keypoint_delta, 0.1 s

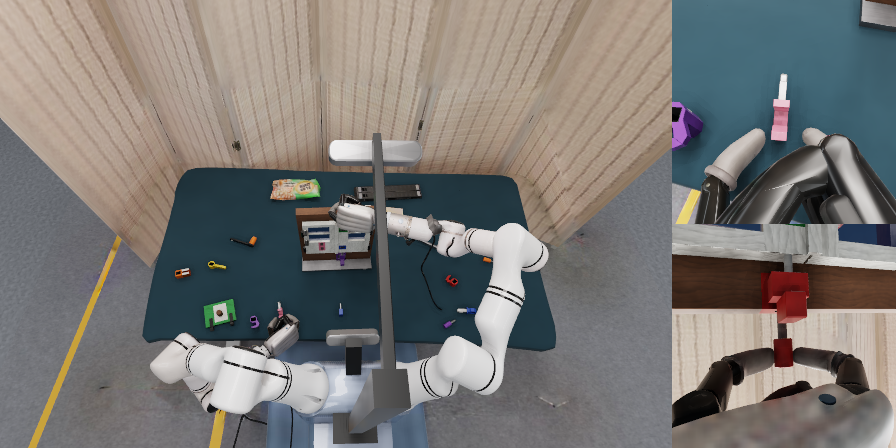R 25 895 604, -30 36 89, -95 -5 -30, 15, tips 14 96 115, 4 115 148, -8 78 94, -25 82 77, -43 76 77. L -172 1217 365, -15 72 67, 97 -3 25, 30, tips 20 94 119, 44 119 142, 34 75 79, 51 74 70, 61 80 51. Camera 1255, 0 86 51, 100 0 0

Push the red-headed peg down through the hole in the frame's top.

R498502500485495497514497506t500500500i500500500l500500500 L500500500496500499504500501t500500500i500501500
